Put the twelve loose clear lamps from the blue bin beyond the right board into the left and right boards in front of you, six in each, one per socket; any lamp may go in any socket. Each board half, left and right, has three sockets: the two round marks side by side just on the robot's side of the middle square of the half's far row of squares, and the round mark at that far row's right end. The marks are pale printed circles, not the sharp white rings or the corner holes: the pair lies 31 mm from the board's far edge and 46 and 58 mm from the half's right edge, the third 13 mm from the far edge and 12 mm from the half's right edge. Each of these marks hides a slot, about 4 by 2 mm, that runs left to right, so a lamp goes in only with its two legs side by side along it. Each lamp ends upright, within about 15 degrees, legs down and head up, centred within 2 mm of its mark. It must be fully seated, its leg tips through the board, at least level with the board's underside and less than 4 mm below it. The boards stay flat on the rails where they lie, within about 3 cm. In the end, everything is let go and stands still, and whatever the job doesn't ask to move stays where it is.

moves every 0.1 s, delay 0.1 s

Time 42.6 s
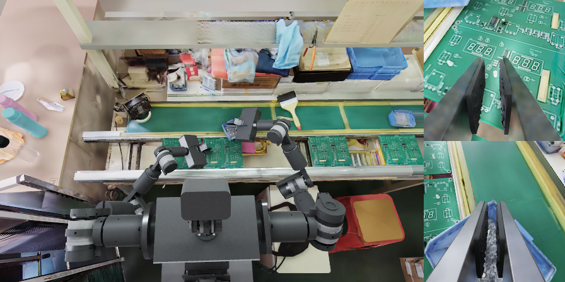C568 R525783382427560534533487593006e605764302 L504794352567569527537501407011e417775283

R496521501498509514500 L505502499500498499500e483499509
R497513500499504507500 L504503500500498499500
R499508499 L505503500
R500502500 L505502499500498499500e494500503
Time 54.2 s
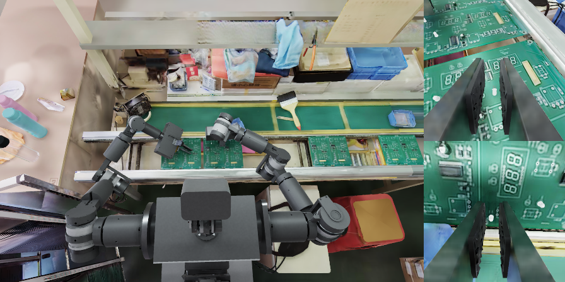C568 R516794366497600508400497497010e574732323 L477793349581553475470501404011e389756308

R503461503496538511500 L499504500494499485500
R513471508493545513490 L500504500496500492500
R520484513491547514490 L501504500
R526494515489548513500e523517498 L501502500
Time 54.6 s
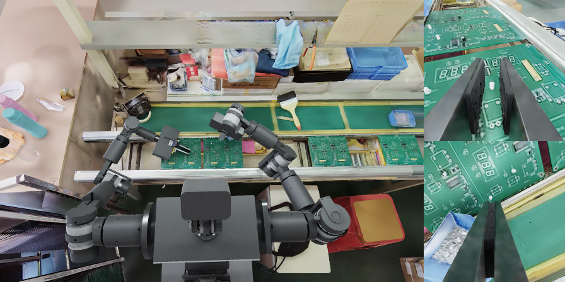C568 R520783370482598505421483559000e580733325 L477796349588540473471499404011e390758306

R527497516488548513500e521519496
R524508514485547513512
R520516512484545512512
R511521506487535509507
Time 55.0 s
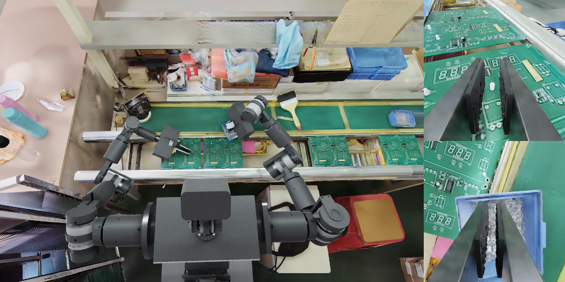C568 R529785376467594502483492598011e588740323 L477796349588540473471499404011e390758306

R503522502490524507500
R500515500495512503500
R500507500
R499503500
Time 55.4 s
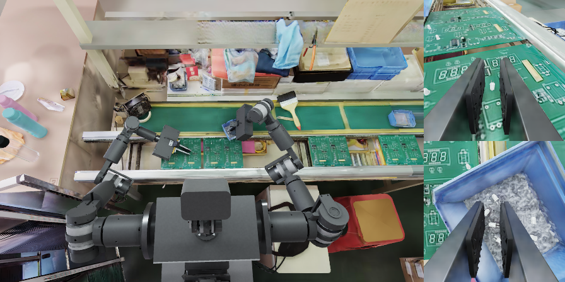C568 R531791376463593501505500600011e590745321 L477796349588540473471499404011e390758306

hold
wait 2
R501501500 L500501500
R501502501 L500502500
R500504501 L500505500
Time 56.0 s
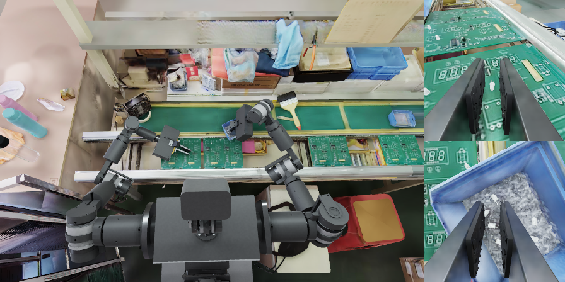C568 R530792376463593502505500600011e590745321 L477796349588540473471499404011e390758306

R500506500 L500507500
R500504500 L500504500
hold
hold
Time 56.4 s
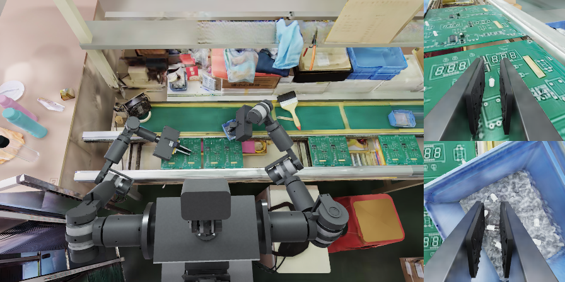C568 R530793376463593502505500600011e590746320 L477798349588540473471499404011e390758306

hold
hold
hold
L500501500
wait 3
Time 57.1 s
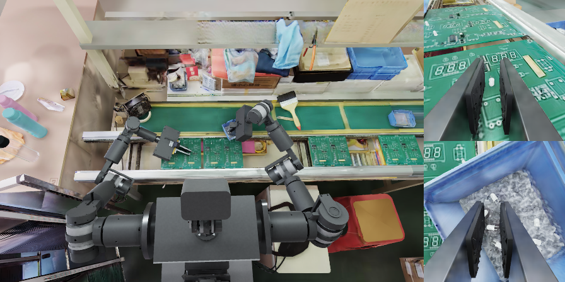C568 R531793377463593502505500600012e591746320 L477798349588539473471499404011e390759306

hold
R500499500
R500498500
R501499500
hold
hold
R501501500
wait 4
R500500500500500501495
R500500500500500501495
R500500500500500500495
R500500500500500500495
R499500500500500500495
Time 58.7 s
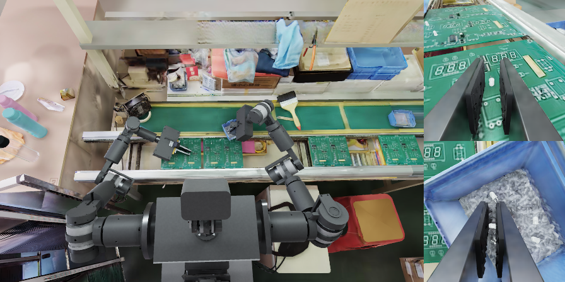C568 R531793376462593502505500600005e591746320 L477798349588539473471499404011e390759306

R500500500500500500495
R500500500500500500508
hold
hold
hold
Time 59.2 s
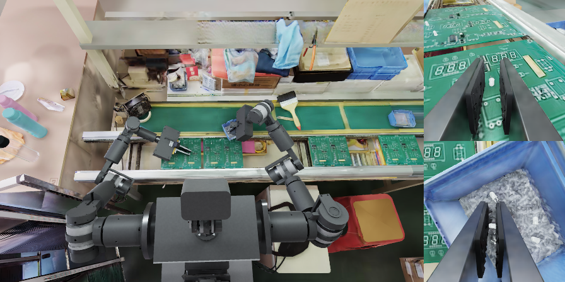C568 R531793376462593502505500600005e591746320 L477798349588539473471499404011e390759306

L500500500500500500495
L500500500500500500495
L500500500500500500495
hold
hold
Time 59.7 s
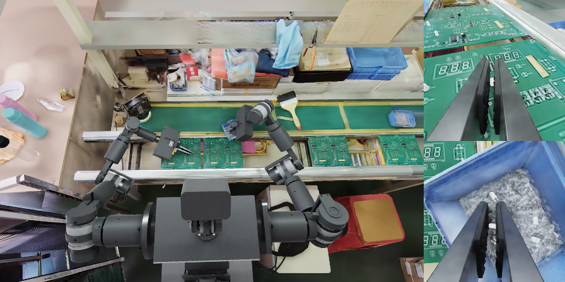C568 R531793376462593502505500600005e591746320 L477798349588539473471499404002e390759306

hold
L500500500500500500508
R500499500 L500498500500499501500
R500497500500500501500 L500497500499499502500
R500488499502502506500 L500497501493496506500
R499480498503503511500 L500495503487493511500
R499480485504506519500 L499496506479487519500
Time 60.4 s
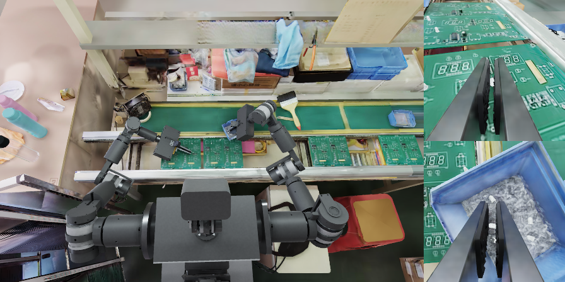C568 R530788376455589505507498600005e595751316 L477796349586544474478486404002e390758307

R499479473506508526500 L499497509472481525500
R501492470505508527500 L499498511471477527500
R500502471504507527500 L499498511472476528500
R500514479503506522500 L499499511474473527500
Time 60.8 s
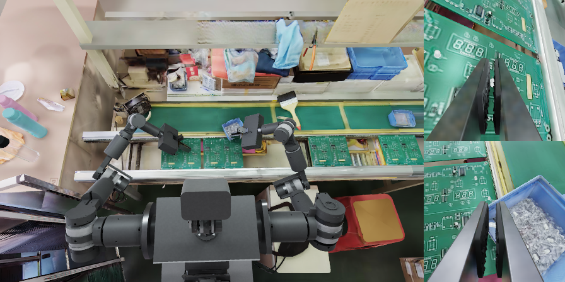C568 R530783365425564517519496598005e603767299 L476796354573564476524444421002e391752312

R501522488502505517500 L499498511476471527500
R500522495501503513500 L499498511478469527500
R500522498500502510500 L499497511480467526500
R500518499500502509500 L499498510482465526500
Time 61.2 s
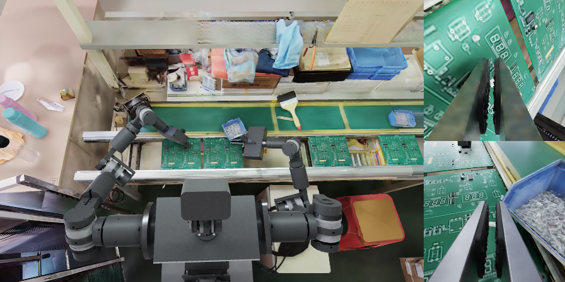C568 R530792362415547522524498597005e604776282 L475796358554582479575442469002e397743319

R500517499500502509500 L499497511483464526500
R499511500500501505500 L499497511486462524500
R499507500 L500497511489461524500
R500503500 L500499510492461523500
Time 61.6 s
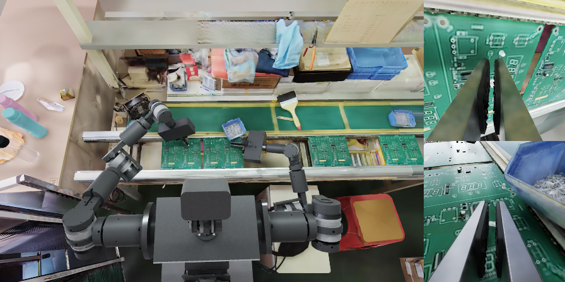C568 R530797362412541523525500597005e604777278 L474795363532593483592474531002e408734323

L500499510494462522500
L499505506496471517500
L501507503499479512500
L500507501500489506500
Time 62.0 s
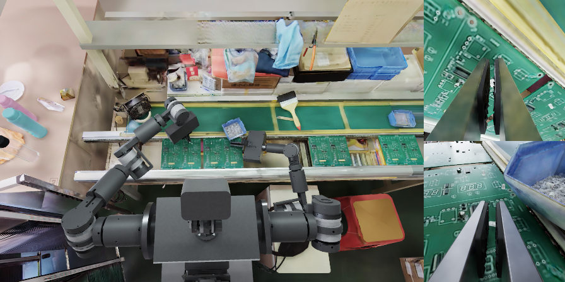C568 R530797362412541523525500597005e603777278 L474797365513598487571500571002e419728325

L501505500
L501503500
hold
hold
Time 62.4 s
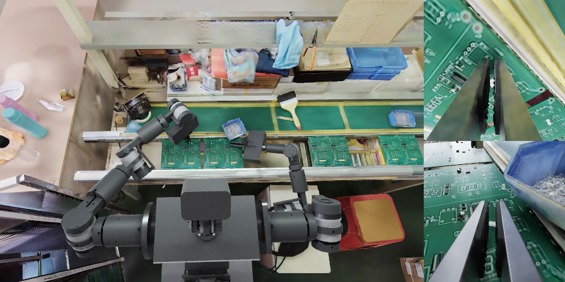C568 R530797362412541523525500597005e603777278 L474798365512598488569500572002e421728324

hold
L499501499
L499502498
L499503498
L500503499
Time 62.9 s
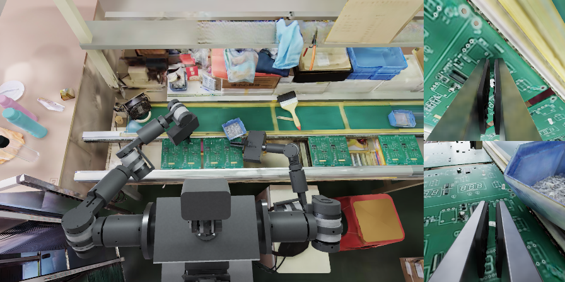C568 R530797362412541523525500597005e603777278 L474799365513598488570500572002e421728324

L500502500
hold
hold
hold
